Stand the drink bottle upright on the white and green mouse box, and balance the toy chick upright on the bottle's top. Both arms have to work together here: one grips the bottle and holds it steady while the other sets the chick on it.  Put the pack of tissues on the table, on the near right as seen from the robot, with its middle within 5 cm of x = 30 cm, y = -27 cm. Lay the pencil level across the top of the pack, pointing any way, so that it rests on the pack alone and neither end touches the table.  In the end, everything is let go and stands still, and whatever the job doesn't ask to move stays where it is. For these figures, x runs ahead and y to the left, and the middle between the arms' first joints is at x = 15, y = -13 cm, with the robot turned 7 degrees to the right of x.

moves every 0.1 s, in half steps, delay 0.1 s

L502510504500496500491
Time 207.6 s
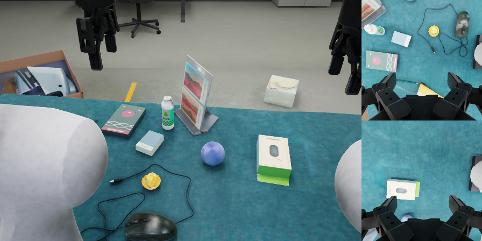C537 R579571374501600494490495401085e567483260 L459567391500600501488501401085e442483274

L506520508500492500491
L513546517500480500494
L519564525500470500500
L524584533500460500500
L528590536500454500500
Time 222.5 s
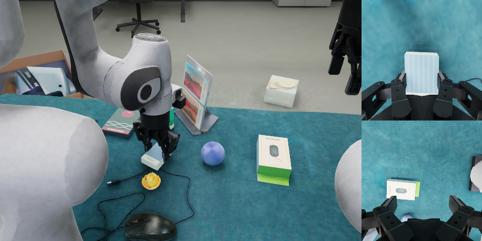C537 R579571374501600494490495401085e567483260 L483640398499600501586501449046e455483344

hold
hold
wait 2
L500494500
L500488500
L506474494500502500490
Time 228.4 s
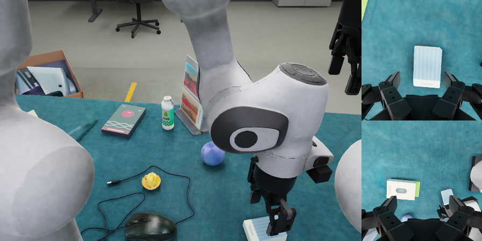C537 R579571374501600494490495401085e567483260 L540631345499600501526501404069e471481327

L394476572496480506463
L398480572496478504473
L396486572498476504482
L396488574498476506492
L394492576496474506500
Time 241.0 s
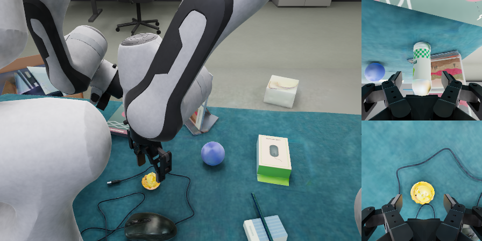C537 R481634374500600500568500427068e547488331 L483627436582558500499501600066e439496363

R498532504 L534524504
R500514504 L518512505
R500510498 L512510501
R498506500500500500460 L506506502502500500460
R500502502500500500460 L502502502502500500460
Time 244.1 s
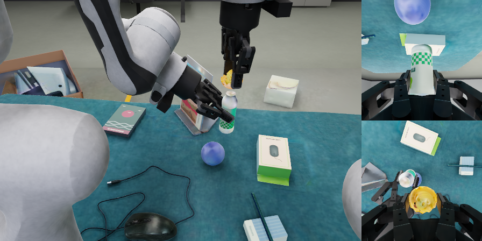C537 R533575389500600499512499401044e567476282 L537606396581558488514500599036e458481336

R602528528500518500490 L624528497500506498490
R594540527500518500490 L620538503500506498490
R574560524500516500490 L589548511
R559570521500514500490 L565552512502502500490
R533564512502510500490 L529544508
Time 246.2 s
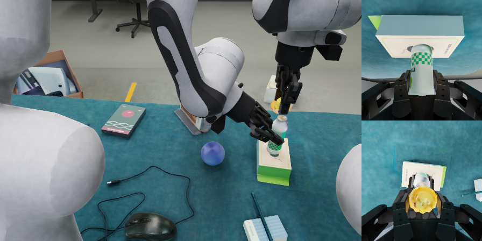C537 R562598397500600499491499400044e568475296 L565622397580558485519500598036e469493356

R508508500
R508508502
R508510502
R508510502
R506512500
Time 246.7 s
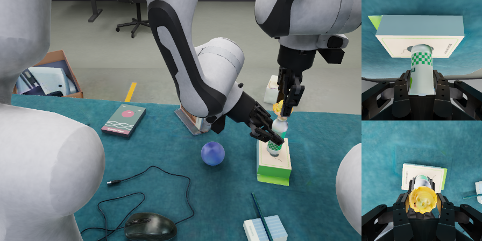C537 R564601397500600499491499400044e568475297 L565622397580558485519500598036e469493356

R502512500
R502510500
R500512502
R500512502
R500512500
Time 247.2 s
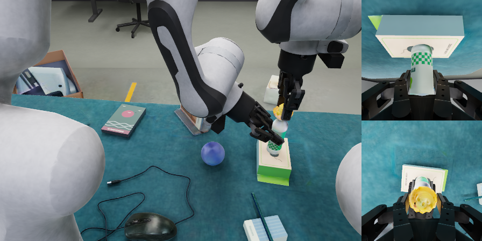C537 R564603397500600499491499400044e568475299 L565622397580558485519500598036e469494356

R500500500
hold
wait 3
R500502498500500500524
R500502498500500500524
R500502498500500500524
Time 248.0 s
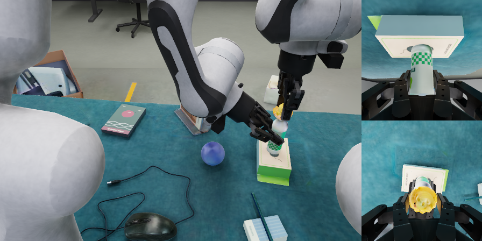C537 R564603397500600499491499400047e568475299 L565622397580558485519500598036e469494356

R500500502500500500518
R500486504500500500509
R500476502
R500450500
R500434498
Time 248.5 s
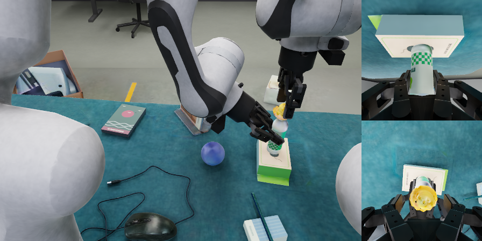C537 R564598397500600499491499400068e568475296 L565622397580558485519500598036e469493356

R520432493 L500500500500500500540
R541442490 L500500500500500500540
R557462487 L500500500500500500540
R557472489 L500500500500500500532
R537486490 L494494502500500500523
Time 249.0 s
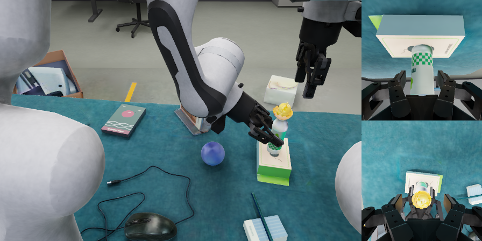C537 R574585395500600499491499400068e569476286 L565622397580558485519500598062e468493355

R524492495 L486490503500500500514
R508496498 L468476506500502500505
R504498498 L454468507
L441452512
L436446510
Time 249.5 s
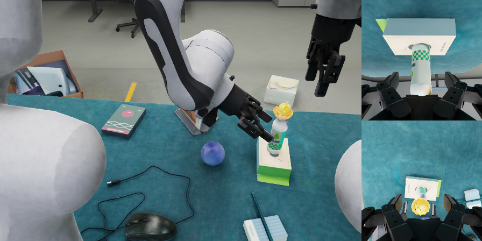C537 R577584395500600499491499400068e569476285 L558617399580558485519499598076e465489351

L444436507
L452434505
L466444502
L472456502
L484474501
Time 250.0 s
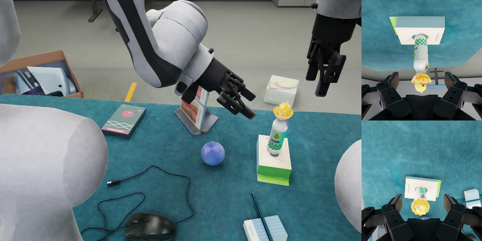C537 R577584394500600499491499400068e569476285 L546601401580558485519499598076e459481337

L490482501
L496494498
hold
hold
hold
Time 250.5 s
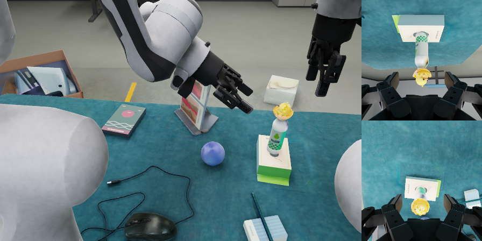C537 R577584394500600499491499400068e569476285 L544598401580558484519500598076e458480334

hold
hold
hold
hold
hold
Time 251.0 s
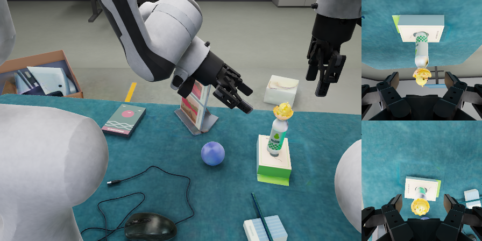C537 R577584394500600499491499400068e569476285 L544598401580558484520500598076e458480334

hold
hold
hold
hold
hold
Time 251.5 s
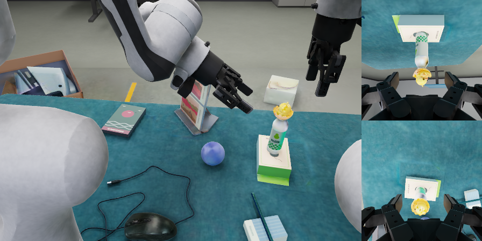C537 R577584394500600499491499400068e569476285 L544598401580558484520500598076e458480334

done
